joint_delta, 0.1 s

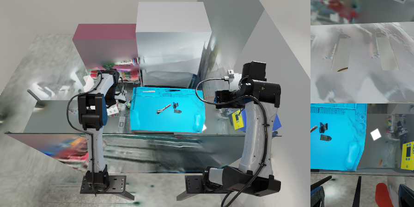R joints -12 78 100 -85 -7 -12, 275 -289 306, 46 2 -89, 3 -100 -1, 80. L joints -2 134 111 -74 -20 70, 426 289 36, -10 34 -94, -96 -29 -1, 25. Camera -104 0 886, 54 0 -84, 0 -100 0

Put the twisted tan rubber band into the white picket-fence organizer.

R500500500500500500499 L499494499500503499496
